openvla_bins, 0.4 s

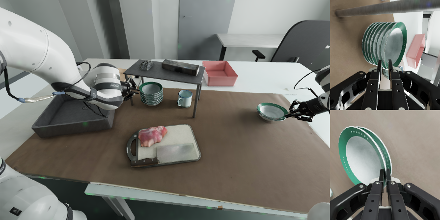R 688 32 790, -28 38 88, 52 83 -20, 7. L -169 -112 848, 52 2 85, 34 -92 -19, 16. Camera 623, -2 -76 -65

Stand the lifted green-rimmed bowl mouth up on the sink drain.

128 118 119 127 128 128 1 134 136 109 128 137 137 87
